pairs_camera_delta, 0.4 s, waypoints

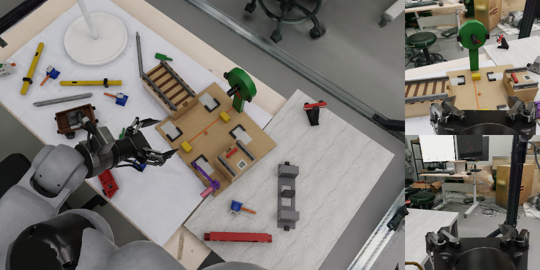R 484 315 823, 39 -71 58, 91 39 -14, 88. L -87 1 933, 67 -22 71, 56 78 -28, 88. Camera 1016, 0 -37 -93

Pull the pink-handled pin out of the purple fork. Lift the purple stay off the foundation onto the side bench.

R: position x=-40 y=-14 z=+11 rotation rx=-0.2 ry=-0.1 rz=-0.1 grip=-52
